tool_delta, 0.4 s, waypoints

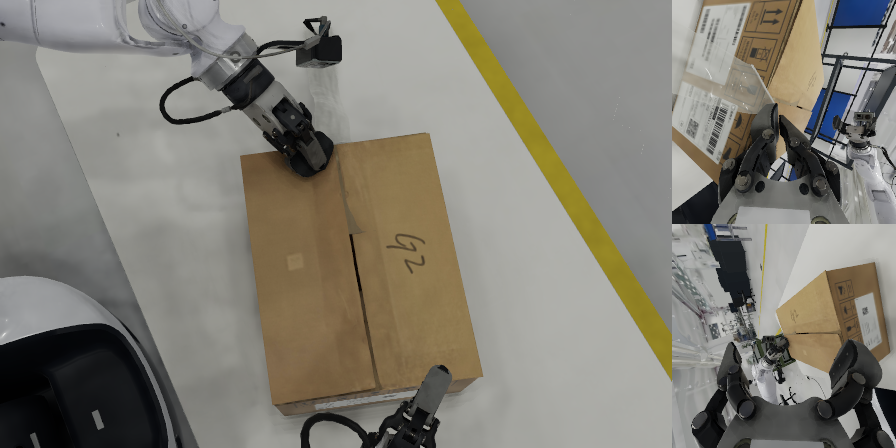R 78 765 65, 43 50 75, -25 86 -43, 114. L -20 877 368, 67 49 -56, 38 -87 -32, 0. Camera 1052, 0 95 31, 100 0 0

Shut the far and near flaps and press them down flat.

R501497496500500500501 L501502498500500500500
